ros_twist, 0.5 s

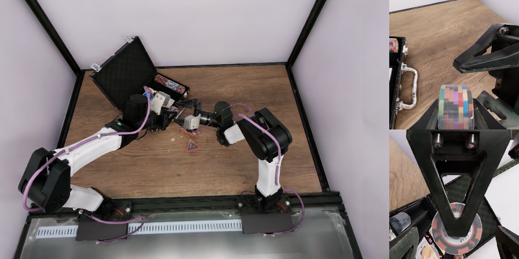R 336 13 180, 27 96 3, 50 -17 85, 69. L 333 34 186, 56 -67 -48, -66 -72 24, 24. Camera -162 -44 923, 49 -1 -87, -4 -100 -1

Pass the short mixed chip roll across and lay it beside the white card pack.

right_twist: {linear: {x: -0.008, y: -0.127, z: -0.008}, angular: {x: 0.08, y: 0.34, z: -0.30}}
right_gripper: {position: 0.070}
left_twist: {linear: {x: 0.037, y: 0.086, z: -0.032}, angular: {x: 0.37, y: 0.23, z: 0.04}}
left_gripper: {position: 0.012}
